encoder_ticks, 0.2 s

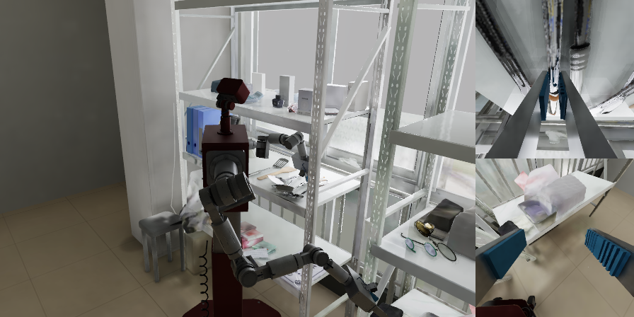R joints 113 -87 73 76 -7 -53 -159, 516 -390 -106, 74 -3 -67, -3 -100 2, 74. L joints 19 55 -22 -95 -54 101 92, 441 419 25, 29 21 -93, -60 80 -1, 10. Torso joints 206. Base. Head 50 46. Camera -20 -1387 825, 3 94 -34, 100 -4 0
3339,1057,2881,2910,1964,1449,242,74,2265,2676,1801,964,1435,3201,3091,10,206,0,0,2048,2614,2569

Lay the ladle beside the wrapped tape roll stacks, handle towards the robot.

3339,1057,2881,2910,1964,1449,242,74,2262,2685,1801,970,1437,3207,3080,0,206,0,0,2048,2613,2568
